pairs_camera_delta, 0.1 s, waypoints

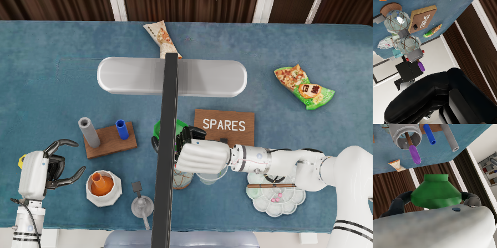R -28 22 965, -56 -45 69, -82 22 -52, 85, tips -2 81 136, -11 156 146, -18 70 92, -34 75 80, -51 77 69. L -249 78 994, 86 -29 41, -29 -95 -8, 47, tips 0 92 125, 16 134 147, 20 69 88, 37 74 78, 53 77 69. Camera 1209, 0 -42 -91

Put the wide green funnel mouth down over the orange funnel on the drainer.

R: position x=-2 y=+0 z=-2 rotation rx=-5.4 ry=-3.2 rz=+2.3 grip=-15 thumb thumb_x=+0 thumb_y=-1 thumb_z=+1 index index_x=+0 index_y=+0 index_z=+0 | L: position x=+29 y=-3 z=-24 rotation rx=+2.8 ry=+1.4 rz=+1.4 grip=+10 thumb thumb_x=+0 thumb_y=+0 thumb_z=+0 index index_x=+0 index_y=+1 index_z=+0
